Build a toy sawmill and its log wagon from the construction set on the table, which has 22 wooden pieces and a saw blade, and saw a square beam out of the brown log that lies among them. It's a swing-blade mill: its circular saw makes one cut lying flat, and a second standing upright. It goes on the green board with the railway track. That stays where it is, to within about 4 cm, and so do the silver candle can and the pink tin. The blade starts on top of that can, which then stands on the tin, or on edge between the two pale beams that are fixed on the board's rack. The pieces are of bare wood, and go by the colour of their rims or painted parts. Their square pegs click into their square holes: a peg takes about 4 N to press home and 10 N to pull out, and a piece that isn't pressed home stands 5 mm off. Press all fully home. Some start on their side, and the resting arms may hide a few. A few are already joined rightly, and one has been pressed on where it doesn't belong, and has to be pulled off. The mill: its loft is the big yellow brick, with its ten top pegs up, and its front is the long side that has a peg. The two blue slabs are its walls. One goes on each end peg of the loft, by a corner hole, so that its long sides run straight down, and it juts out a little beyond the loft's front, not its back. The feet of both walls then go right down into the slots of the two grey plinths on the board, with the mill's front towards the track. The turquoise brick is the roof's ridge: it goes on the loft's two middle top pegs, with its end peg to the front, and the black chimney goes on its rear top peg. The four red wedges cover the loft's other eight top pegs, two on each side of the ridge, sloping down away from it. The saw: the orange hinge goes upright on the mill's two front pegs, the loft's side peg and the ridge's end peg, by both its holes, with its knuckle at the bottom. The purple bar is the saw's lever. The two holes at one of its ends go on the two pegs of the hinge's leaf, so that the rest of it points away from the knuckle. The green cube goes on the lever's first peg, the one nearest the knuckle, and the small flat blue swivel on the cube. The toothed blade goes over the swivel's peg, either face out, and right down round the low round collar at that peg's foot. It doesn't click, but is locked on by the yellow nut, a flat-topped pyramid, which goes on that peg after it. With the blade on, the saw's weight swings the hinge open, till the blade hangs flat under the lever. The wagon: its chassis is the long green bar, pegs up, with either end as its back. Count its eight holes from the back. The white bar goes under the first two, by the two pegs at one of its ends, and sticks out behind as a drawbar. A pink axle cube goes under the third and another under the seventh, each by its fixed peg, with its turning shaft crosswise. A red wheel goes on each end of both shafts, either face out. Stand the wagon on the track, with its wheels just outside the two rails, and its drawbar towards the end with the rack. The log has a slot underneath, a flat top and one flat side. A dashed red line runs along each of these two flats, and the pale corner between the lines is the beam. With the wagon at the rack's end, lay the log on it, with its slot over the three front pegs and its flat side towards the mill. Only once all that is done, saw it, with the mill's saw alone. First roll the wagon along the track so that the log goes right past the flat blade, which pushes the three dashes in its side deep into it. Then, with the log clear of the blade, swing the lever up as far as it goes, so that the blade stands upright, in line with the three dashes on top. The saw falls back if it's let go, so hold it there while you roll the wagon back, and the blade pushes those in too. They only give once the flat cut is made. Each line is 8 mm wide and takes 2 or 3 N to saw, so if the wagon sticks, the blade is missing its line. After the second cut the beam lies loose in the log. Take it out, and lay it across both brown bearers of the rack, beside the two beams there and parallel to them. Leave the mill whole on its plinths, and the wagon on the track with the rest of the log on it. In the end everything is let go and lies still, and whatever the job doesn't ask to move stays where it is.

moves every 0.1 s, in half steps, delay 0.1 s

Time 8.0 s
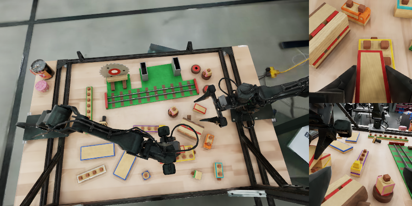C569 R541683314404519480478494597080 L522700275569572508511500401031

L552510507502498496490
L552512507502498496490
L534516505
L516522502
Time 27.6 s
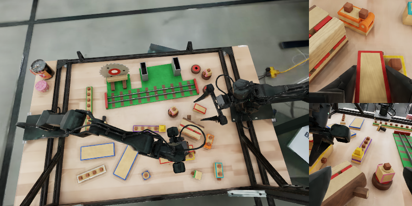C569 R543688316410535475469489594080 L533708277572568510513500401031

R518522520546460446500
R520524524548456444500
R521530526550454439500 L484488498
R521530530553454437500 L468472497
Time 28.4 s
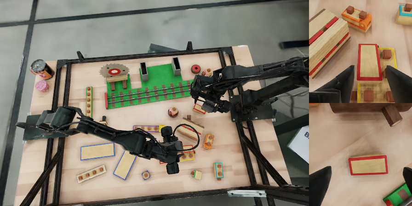C569 R554701325490599490411495546080 L526701276573568509512500401036

R499506510518486482500
R494496503506496497500
R492494501
R492494501
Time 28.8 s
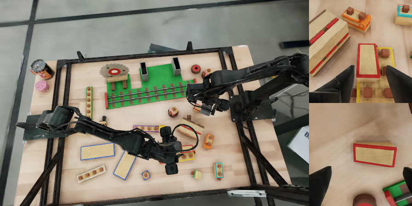C569 R555703327504600501407503537080 L525700276573568509512500401036

R492494499
R492494499
R494494499
R496496500
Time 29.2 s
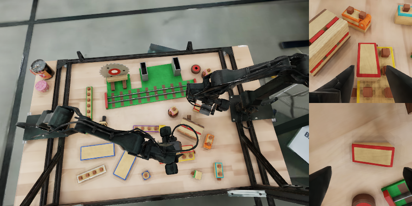C569 R555703327503600501407503537080 L525700276573568509512500401036

hold
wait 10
R494528503498498500500 L461490504498502504500
R489556507498496500500 L424480513495504508500
R491568505 L388472517493508511500
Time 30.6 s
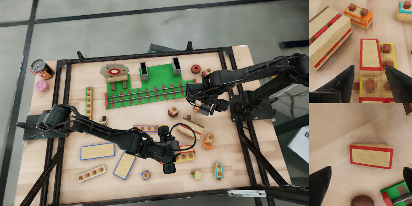C569 R554706328503600500407502538080 L521699277571569509512500401036

R494562503 L368466517493510511500
R498548500 L357464520493508513500
R500538500 L357466520493508513500
R500520500500498502460 L357466520493510513500
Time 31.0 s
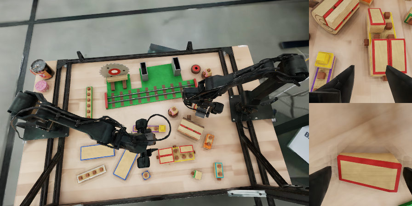C569 R553717328503600500407503536080 L495691281566575501507496400036

R500508500500498500460 L358466518493510513500
R500500500498500500460 L358464518492510515500
R500500500498500500460 L355464520492510515500
R498470498500500500460 L355466520493510513500
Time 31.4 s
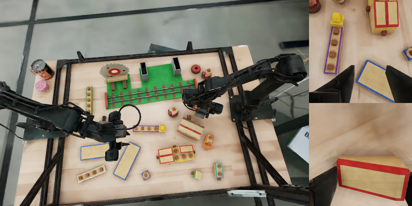C569 R553719328502600499407503536063 L467683285559581493501490400036

R494442495500498500460 L358468518493510513500
R465420470500490500490 L384472517493508511500
R439416444500482500490 L408476513495506510500
R428416416500476502490 L453486505
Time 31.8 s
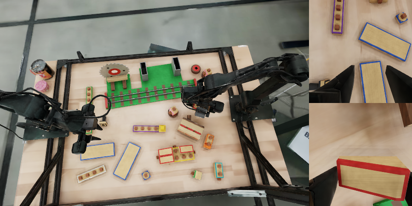C569 R548707324503600499405503531063 L441676289551585486497485401036

R439420407500476500490 L484498500
R451436391500476500490
R456450379500474500490
R465478370500472498490
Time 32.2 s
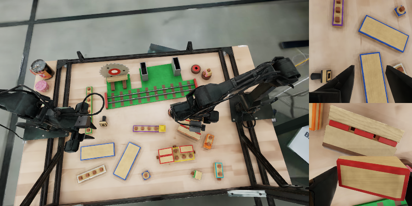C569 R536693305502600500401502514063 L437675289550585485496485401036

R469494366500472498490
R485516368500476500490
R497526371500476502490
R505542410500484500490
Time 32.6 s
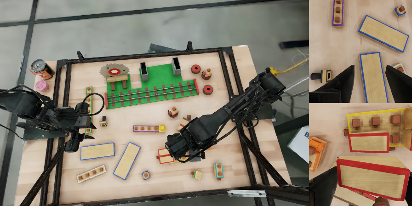C569 R531693279503600501400503496063 L437675289550585485496485401036

R503548448500490500490
R500532484
R501510494
hold
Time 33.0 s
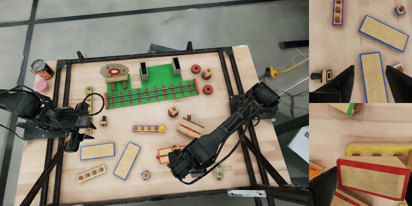C569 R532701269503600501401503489063 L437675289550585485496485401036

hold
hold
hold
R498520502498500502490
R496536504496498502490
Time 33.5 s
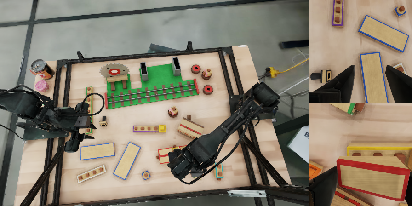C569 R532701269503600501401503489063 L437675289550585485496485401036

R498530504
R500520500
R500520500
R502522500
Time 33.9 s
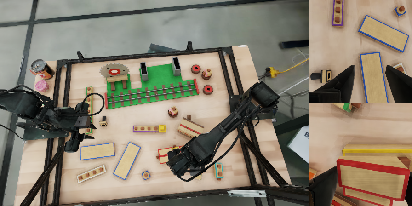C569 R531706270502600500401502488063 L437675289550585485496485401036

R500520500
R502518502
R504518502
R504514502
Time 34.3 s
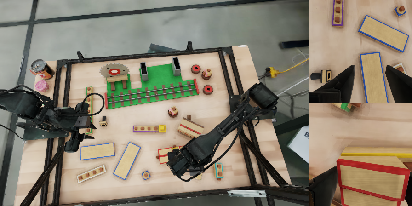C569 R532709270502600499401502488063 L437675289550585485496485401036

R504514504502500498490
R504514504
R506514505
R506514505502500496490
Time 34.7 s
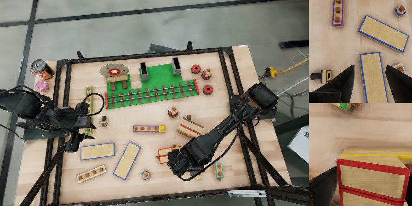C569 R532711270501600499401501488063 L437675289550585485496485401036

R506516505
R506514505
R508514505
R506512505
R506512505
R506512505
R506514505
R506512505
R506512505
R506512505
R506514505
R506514505
R506512505
R506514505
R502504502500500498490
R498494498500500500490
R498496498500500500514
R500500498500500500505
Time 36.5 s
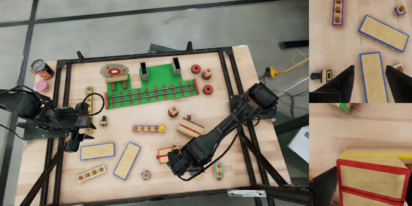C569 R532711270501600499401501488063 L437675289550585485496485401036

hold
hold
hold
hold
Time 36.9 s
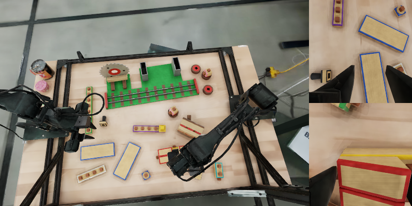C569 R531711270501600499401501488068 L437675289550585485496485401036

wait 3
R500474500
R500448502
R521440492500476502512
R544450480500450502512
R568476467502420502508
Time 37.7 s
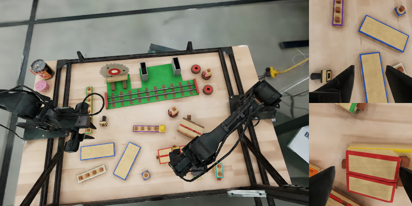C569 R534702269501600499402501479075 L437675289550585485496485401036

R578494464502406502500
R584506462502402502500
R582504460502402502500
R582502460502402502500
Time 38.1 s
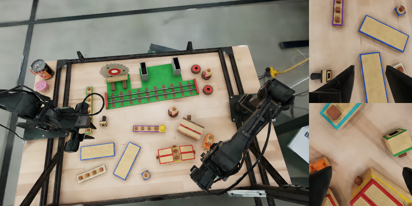C569 R547701262501600500428501431079 L437675289550585485496485401036

R582502460502404502500
R565504468502422502500
R551504477502440502500
R525500488500470502500
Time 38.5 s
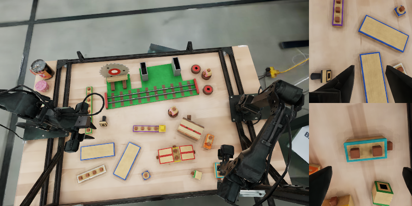C569 R564701254501600501488501401079 L437675289550585485496485401036

R508500497500490500500
hold
hold
hold
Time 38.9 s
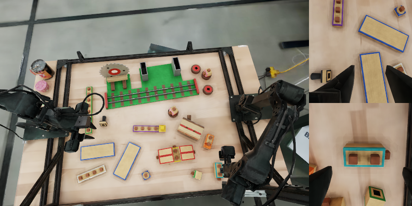C569 R566702254501600501496501400079 L437675289550585485496485401036

hold
R498526498
R498554496498498500500
R498568498
R498562498
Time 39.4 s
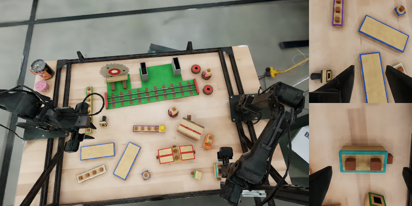C569 R566708253500600501497501400079 L437675289550585485496485401036

R500548498
R500538500
R502520500500500500460
R502508500500500500460
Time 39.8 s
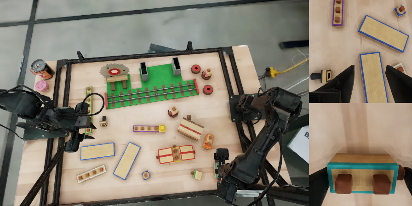C569 R565716253500600500497500400079 L437675289550585485496485401036

R500502500500502500460
R500500500500500500460
R502500500500500500460
hold
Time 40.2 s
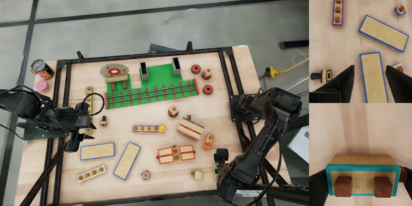C569 R565717253500600500497500400074 L437675289550585485496485401036

hold
R498470500500506500490
R494438501500512500490
R470428501498548498490
R450438501498580498490
R438442502498598498490
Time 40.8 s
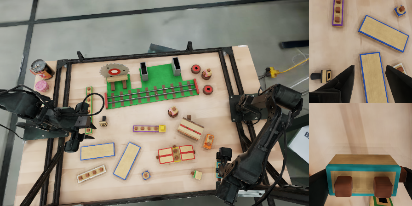C569 R562707253500600500476500403074 L437675289550585485496485401036

R439444508500602498490
R440444514498602498490
R442446520498602498490
R443454524498604498490
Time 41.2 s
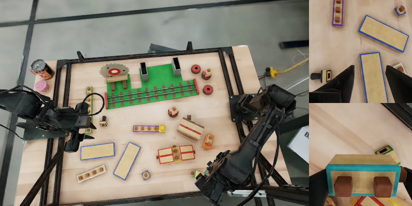C569 R550696255501600500419501442074 L437675289550585485496485401036

R445462527500604498490
R445476529500602498490
R443482528498602498490
R445494531498604498490
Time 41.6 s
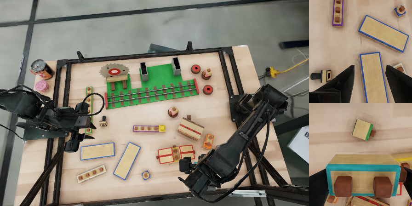C569 R539690260501600500400501509074 L437675289550585485496485401036

R445502531498604498490
R446510533498602498490
R446512537498604498490
R448516539498602498490
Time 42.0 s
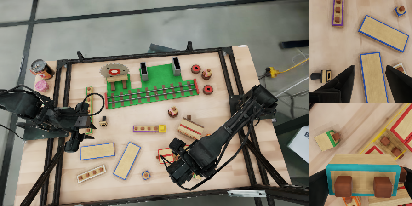C569 R528691266502600500431501572074 L437675289550585485496485401036

R450516539498600500490
R463530530498572500490
R476542520500546500490
R491530507500518498490
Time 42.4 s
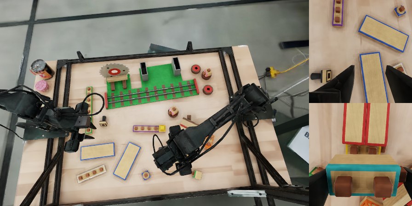C569 R520696273501600499483501599074 L437675289550585485496485401036

R498510502
hold
hold
hold
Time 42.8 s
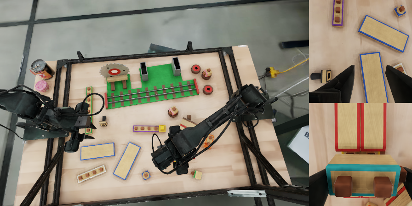C569 R519699274502600500488501599074 L437675289550585485496485401036

hold
R500518498500498502490
R502536496
R502532496500498502490
R502522498
R500522500
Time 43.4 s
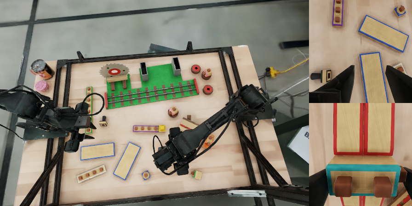C569 R520703273501600499487501599074 L437675289550585485496485401036

R498522500
R500520500
R500518502
R502516504
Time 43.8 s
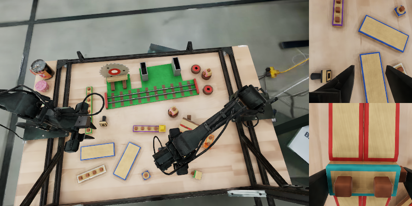C569 R520708273500600499487501599074 L437675289550585485496485401036

R502510502
R504510502502500496490
R504512502
R504514502
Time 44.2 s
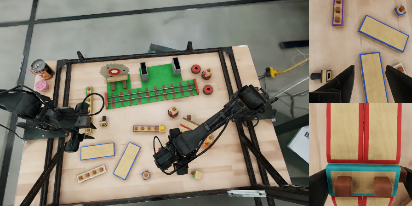C569 R520709273500600499487501599074 L437675289550585485496485401036

R506516503
R506516503
R506516505502500496490
R506514505
